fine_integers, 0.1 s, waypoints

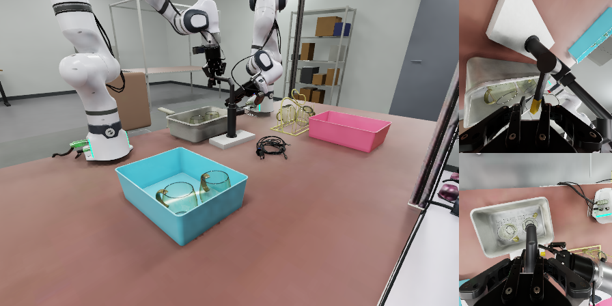R 76 8 275, 2 14 -99, 8 99 14, 27. L 123 43 174, -30 -84 -45, 64 -53 56, 36. Camera 990 -823 429, -64 65 -40, 71 70 1
7643,829,27506,1288,31145,2138,2739,12323,4265,17397,20506,5744,-7552,3578

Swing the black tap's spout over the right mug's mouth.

7711,-3538,27509,-3358,31302,2158,2795,12270,5090,16675,20769,5856,-7394,3607
